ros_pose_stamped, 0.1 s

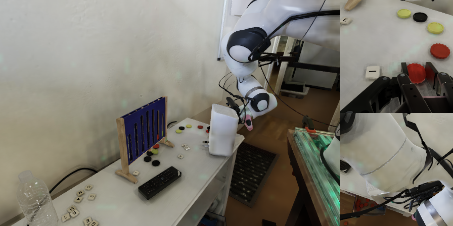R 435 -329 15, 81 27 -52, 31 -95 0, 31. Camera 336 571 515, 31 -85 -42, -94 -35 0
pose: {position: {x: 0.4348, y: -0.3295, z: 0.0146}, orientation: {x: -0.860, y: -0.136, z: -0.485, w: 0.079}}
gripper: {position: 0.0308}

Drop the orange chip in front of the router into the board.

pose: {position: {x: 0.4483, y: -0.3205, z: 0.0472}, orientation: {x: -0.911, y: -0.159, z: -0.376, w: 0.068}}
gripper: {position: 0.0000}
